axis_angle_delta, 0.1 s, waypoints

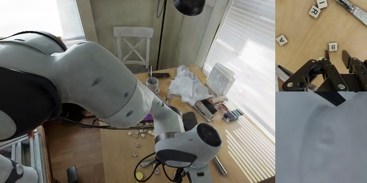R 586 -278 43, -1 0 -100, 93 37 -1, 33. Camera 325 -344 723, 37 61 -70, 86 -51 1

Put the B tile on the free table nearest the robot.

position: -0.2 0.7 -1.0; rotation: 0.00 -0.01 1.00 6.1; gripper: 3.3
